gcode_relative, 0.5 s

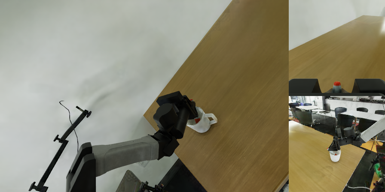R 604 -9 108, 91 33 -26, 33 -94 -5, 15. Camera 372 -399 547, 28 84 -46, 46 -54 -71

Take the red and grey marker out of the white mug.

G91 G1 X15.6 Y1.3 Z83.8 A-1.5 B2.8 C-0.2 S0.0
